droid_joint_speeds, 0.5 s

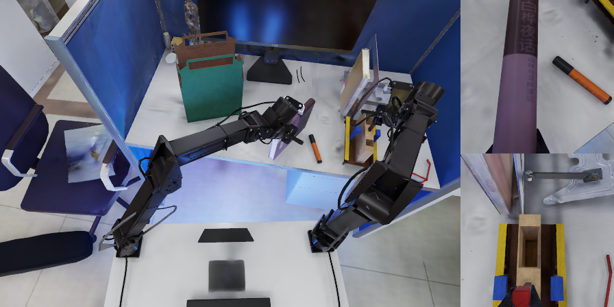R joints -39 83 76 -42 -15 -17, 343 -507 205, 63 -18 -75, -27 -96 1, 10. L joints -59 130 121 -33 -13 -12, 336 -211 156, 51 -52 -68, -69 -73 4, 19. Camera -164 0 858, 50 -2 -86, -3 -100 1

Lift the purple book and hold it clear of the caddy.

[0.46, -0.06, 0.16, -0.30, 0.33, 0.44, 1.00, 0.36, -0.46, -0.27, -0.48, 0.51, -1.14, 1.00]
